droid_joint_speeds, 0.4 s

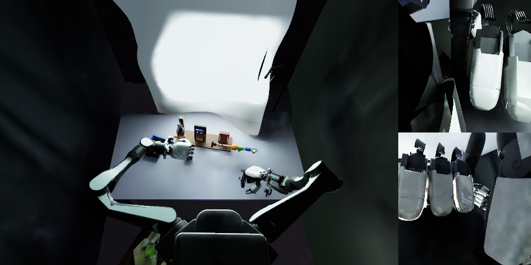R joints -77 -40 47 -15 53 -20, 234 -177 74, -56 73 -40, -83 -52 20, 20, tips 43 100 72, 45 53 77, 22 79 11, 36 77 -2, 48 76 -19. L joints 22 -42 60 95 -57 43, 409 166 178, 39 -6 -92, -14 -99 1, 22, tips 17 -97 81, 21 -48 81, 16 -73 18, 32 -72 8, 49 -71 -4. Camera -127 50 1248, 51 3 -86, 6 -100 0

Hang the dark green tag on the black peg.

[0.00, 0.00, 0.00, 0.00, 0.00, 0.00, 0.72, 0.000, 0.000, 0.000, 0.000, 0.000, 0.000, 0.000, 0.000, 0.000, 0.000, 0.000, 0.000, 0.000, 0.000, 0.000, -0.04, 0.05, 0.20, -0.13, -0.11, 0.56, 0.86, 0.000, 0.000, 0.000, 0.000, 0.000, 0.000, 0.000, 0.000, 0.000, 0.000, 0.000, 0.000, 0.000, 0.000, 0.000]
